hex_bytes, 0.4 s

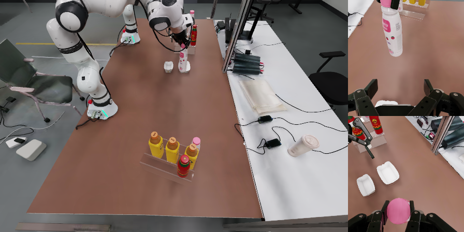R 71 556 1010, 29 85 44, 84 0 -54, 39. L 31 619 1184, 1 71 -70, -100 -2 -3, 82. Camera 930, 0 80 59, 100 0 0

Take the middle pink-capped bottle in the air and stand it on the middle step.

94B61E8849457FD610FF97F78017FC8017F380F0A3
